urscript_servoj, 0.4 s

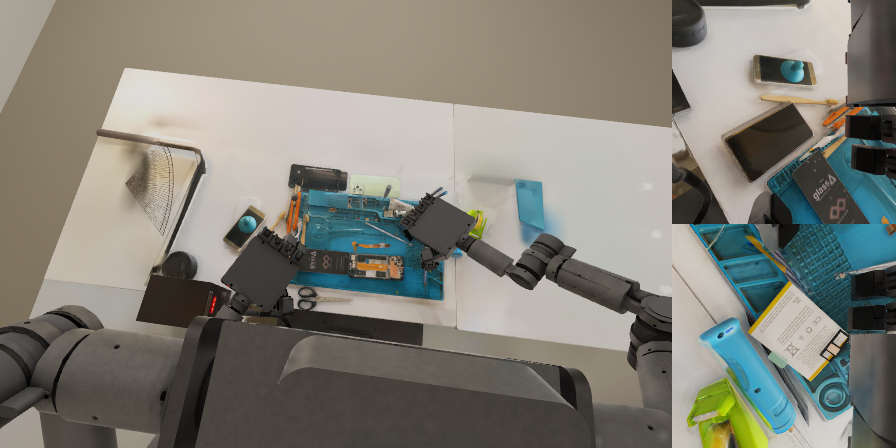R joints 142 -66 -18 59 -117 -22 -5, 356 -174 47, -13 -26 -96, -97 -15 18, 72, tips -106 -35 153, -141 -110 151, -120 -131 151, -51 -80 42, -35 -101 41. L joints -25 -99 -73 112 -141 -32 11, 209 220 151, 7 26 -96, 96 23 13, 76, tips -107 43 150, -142 125 146, -117 143 148, -47 84 40, -29 104 40. Camera 87 50 1035, 29 4 -96, 14 -99 0
servoj([2.4737, -1.1590, -0.3206, 1.0281, -2.0351, -0.3791, -0.0877]) # right
rq_move(142) # right
set_thumb([-0.106, -0.035, 0.153]) # right
set_index([-0.141, -0.110, 0.151]) # right
set_middle([-0.120, -0.131, 0.151]) # right
set_ring([-0.051, -0.080, 0.042]) # right
set_little([-0.035, -0.101, 0.041]) # right
servoj([-0.4282, -1.7258, -1.2710, 1.9522, -2.4587, -0.5672, 0.1987]) # left
rq_move(139) # left
set_thumb([-0.107, 0.043, 0.150]) # left
set_index([-0.142, 0.125, 0.146]) # left
set_middle([-0.117, 0.143, 0.148]) # left
set_ring([-0.047, 0.084, 0.040]) # left
set_little([-0.029, 0.104, 0.040]) # left

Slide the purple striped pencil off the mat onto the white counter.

servoj([2.5574, -1.2153, -0.4303, 0.9896, -2.1404, -0.4233, -0.0252]) # right
rq_move(145) # right
set_middle([-0.121, -0.132, 0.152]) # right
set_little([-0.035, -0.102, 0.040]) # right
servoj([-0.4333, -1.7200, -1.2761, 1.9470, -2.4635, -0.5693, 0.1935]) # left
rq_move(141) # left
